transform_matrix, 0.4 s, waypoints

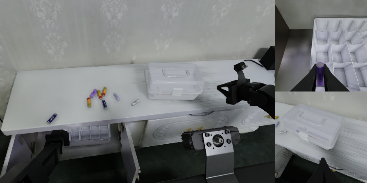R 506 -286 517, 77 27 -58, 34 -94 1, 0. L 639 365 115, 84 -4 -54, -5 -100 0, 12. Base. Camera 81 193 1022, 64 -23 -73, -21 -97 12
right matrix: 0.542 0.337 0.770 0.506 0.198 -0.942 0.272 -0.286 0.817 0.005 -0.577 0.517; gripper: 0.000
left matrix: 0.540 -0.051 0.840 0.639 -0.027 -0.999 -0.043 0.365 0.841 0.001 -0.541 0.115; gripper: 0.012
base: 0.000 0.000 0.000

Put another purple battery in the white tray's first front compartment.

left matrix: 0.725 -0.060 0.686 0.643 -0.041 -0.998 -0.044 0.363 0.687 0.003 -0.726 0.091; gripper: 0.000
